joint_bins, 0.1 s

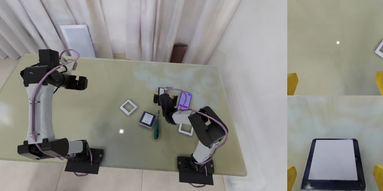R joints 35 105 41 31 30 18, 401 -127 60, 88 2 -47, 1 -100 -1, 94. L joints 12 78 99 -82 6 12, 283 352 306, 49 0 -87, -2 -100 -1, 94. Camera -104 -5 914, 50 2 -87, 8 -100 3

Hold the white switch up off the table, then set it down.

128 128 128 128 128 128 254 128 128 128 128 128 128 255
